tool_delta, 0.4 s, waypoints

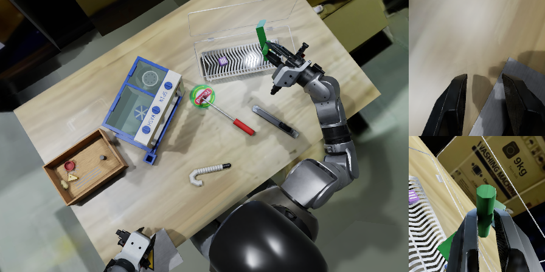R 155 677 328, -73 10 67, 37 -77 52, 13. L -148 805 -132, 30 79 54, 87 0 -49, 31. Camera 835, 0 99 16, 100 0 0

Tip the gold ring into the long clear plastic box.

R504496500501502503487 L500500500500500500501
